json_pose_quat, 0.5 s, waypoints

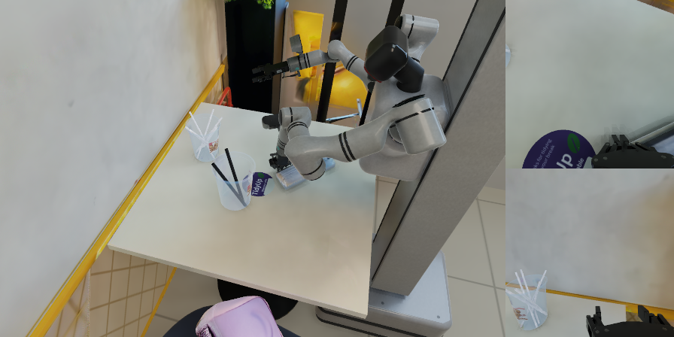R 510 -326 199, 92 26 -30, 27 -96 -1, 64. L 331 -9 23, 13 -27 -95, -88 -48 2, 8. Camera 166 910 963, 20 -67 -71, -96 -28 0
{"right": {"position": [0.510, -0.326, 0.199], "rotation": [0.087, -0.799, -0.107, -0.585], "gripper": 0.064}, "left": {"position": [0.331, -0.009, 0.023], "rotation": [0.085, 0.851, -0.502, 0.127], "gripper": 0.008}}

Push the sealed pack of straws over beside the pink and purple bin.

{"left": {"position": [0.286, 0.040, 0.022], "rotation": [0.089, 0.835, -0.534, 0.098], "gripper": 0.007}}
